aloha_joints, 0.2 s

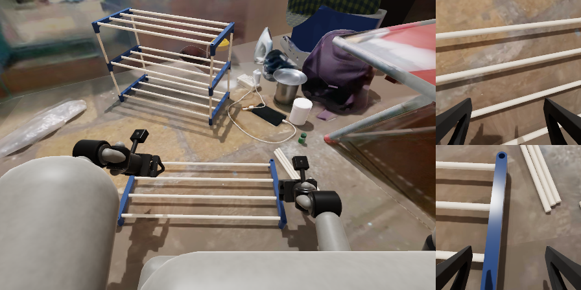R joints 29 5 1 -124 -10 52 -11, 483 -197 105, 68 4 -74, 4 -100 -2, 72. L joints 1 48 -2 -108 49 57 -11, 513 273 170, 46 -34 -82, -25 -94 25, 70. Torso joints 11. Base. Camera 65 60 747, 69 -1 -72, 0 -100 1
[0.021, 0.833, -0.039, -1.888, 0.853, 0.987, -0.195, 0.78, 0.505, 0.084, 0.016, -2.161, -0.173, 0.903, -0.197, 0.80, 0.011, 0.000, 0.000, 0.000]

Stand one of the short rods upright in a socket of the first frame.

[-0.017, 0.819, -0.073, -1.931, 0.876, 0.993, -0.269, 0.79, 0.448, 0.174, 0.082, -2.154, -0.151, 0.972, -0.303, 0.80, 0.011, 0.000, 0.000, 0.000]
